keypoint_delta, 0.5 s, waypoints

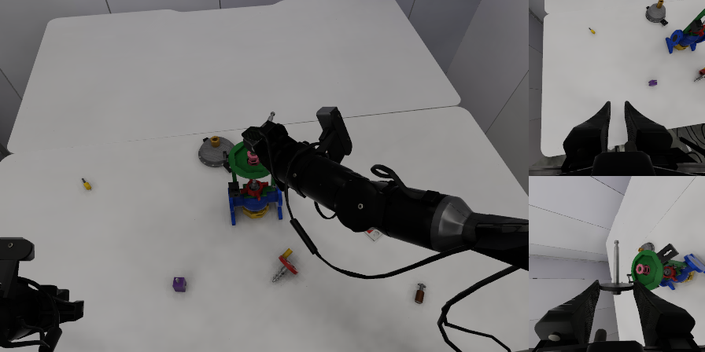R -6 438 390, -59 35 73, 41 91 -10, 51. L -294 513 175, -1 87 50, 100 0 1, 20. Camera 688, 0 80 60, 100 0 0

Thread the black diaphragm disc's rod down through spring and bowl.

R500485525513549489463475478 L500500500504500500496500500
